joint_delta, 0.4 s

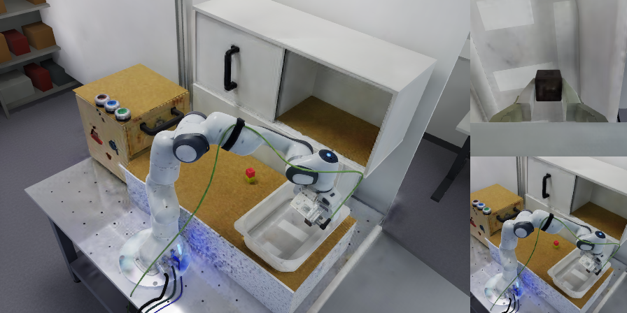R joints -28 8 -25 -108 3 115 -1, 360 -465 101, 0 1 -100, -13 -99 -1, 32. Camera -627 -897 1269, 58 50 -65, 68 -73 5

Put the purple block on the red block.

R530436511471470471563469
